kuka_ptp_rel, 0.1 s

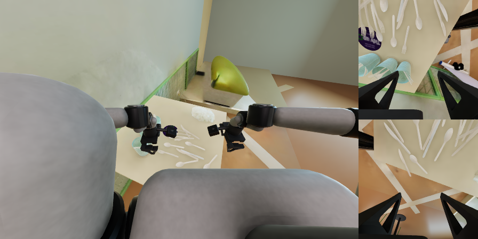R joints -54 72 -75 -141 -7 58 -58, 343 -175 229, -2 1 -100, 100 1 -2, 90. L joints -53 73 -75 -142 -6 59 -58, 331 178 227, -5 -1 -100, -100 -1 5, 89. Torso joints 720. Base. Camera 62 61 682, 69 -1 -72, 0 -100 1

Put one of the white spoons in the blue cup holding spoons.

SET_base({forward 3.5, left -3.8, turn_left 0.07})
